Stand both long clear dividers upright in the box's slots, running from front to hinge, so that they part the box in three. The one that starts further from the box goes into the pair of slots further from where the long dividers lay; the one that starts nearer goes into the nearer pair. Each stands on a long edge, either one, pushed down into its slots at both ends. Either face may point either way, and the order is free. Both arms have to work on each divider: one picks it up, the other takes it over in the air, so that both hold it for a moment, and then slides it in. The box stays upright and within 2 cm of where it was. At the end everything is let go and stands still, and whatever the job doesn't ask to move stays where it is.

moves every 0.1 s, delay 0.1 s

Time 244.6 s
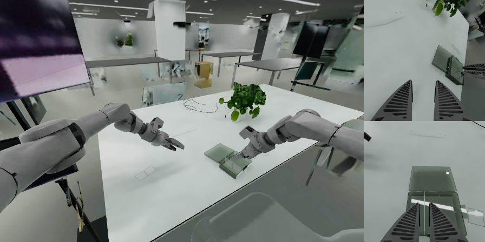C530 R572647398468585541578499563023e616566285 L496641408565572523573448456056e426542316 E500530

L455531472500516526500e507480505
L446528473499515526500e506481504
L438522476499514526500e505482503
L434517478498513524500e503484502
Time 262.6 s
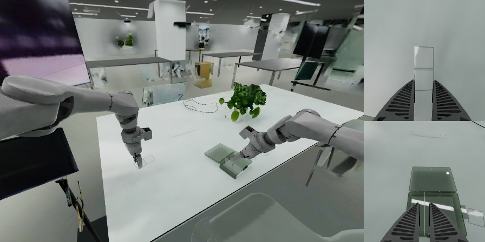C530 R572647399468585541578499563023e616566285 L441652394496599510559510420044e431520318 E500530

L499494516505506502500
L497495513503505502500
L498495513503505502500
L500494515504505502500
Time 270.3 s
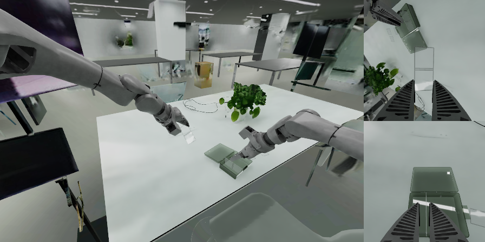C530 R569647398465585540578503563023e615566286 L504607414540572556418556487044e431492309 E500530

R432469509492501529500e477506523
R420454511492500535500e472506526
R419440513493500538500e469504527
R425430515494500537500e468502526
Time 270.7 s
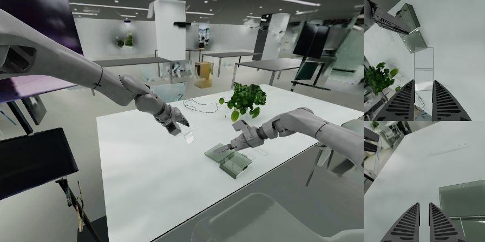C530 R542633400432567531568543559023e606568294 L504607414540572556418556487044e431492309 E500530

R440430514496499534500e469500523
R457439512498499527500e475499518
R476460509499500517500e484499511
R490482505500500507500e492499505
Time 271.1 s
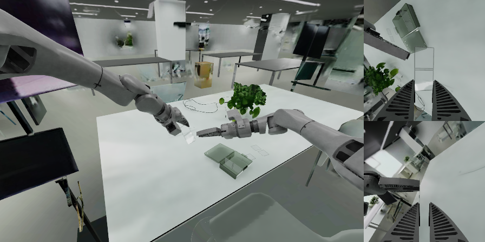C530 R521608404410534527543570556023e596569301 L504607414540572556418556487044e431492309 E500530

R497494503
R499497502
hold
hold
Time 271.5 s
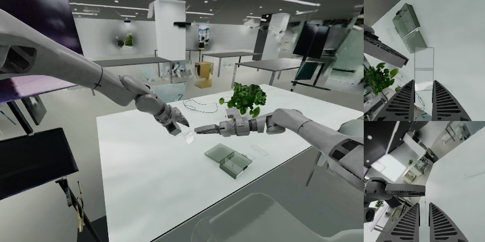C530 R519605405409530527540572556023e594569302 L504607414540572556418556487044e431492309 E500530

hold
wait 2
R484506507e488502506
R453516516e464503515
R443519515e458503516
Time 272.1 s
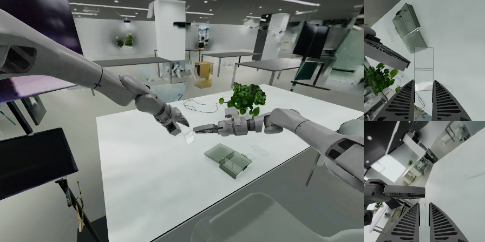C530 R515606407409530528541572556023e592569304 L504607414540572556418556487044e431492309 E500530

R464511505e475502509
R488505501
R499503501
hold
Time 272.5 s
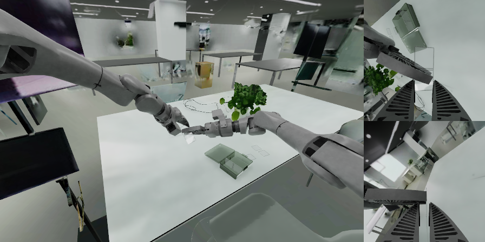C530 R503610410409530527540572556023e582570307 L504607414540572556418556487044e431492309 E500530

hold
hold
hold
R500501500499500500478
R500501499499500500478
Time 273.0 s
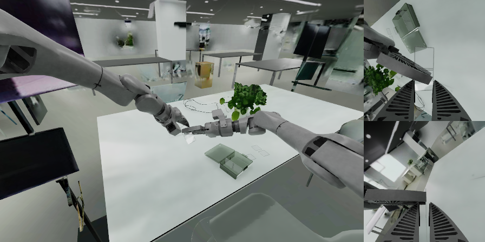C530 R503610410409530527541572556015e582570307 L504607414540572556418556487044e431492309 E500530

R499501499500500500494
R498501498
R498500498
R498500498
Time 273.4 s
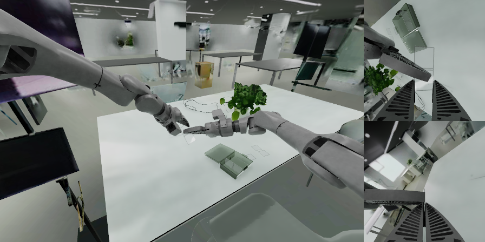C530 R503610410409531528541571557001e582570307 L504607414541572556418556487044e431493309 E500530

R498499498
R498499498
R498499499
R498499499
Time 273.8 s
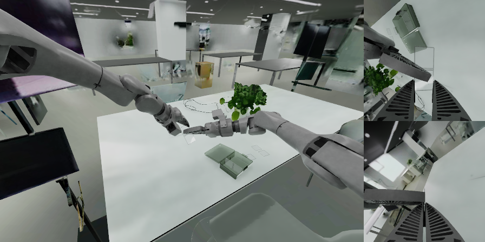C530 R503610410409531528542571557001e582570307 L504607414541572556418556487044e431493309 E500530

R499499498
R499499498
R498499499
R498499499
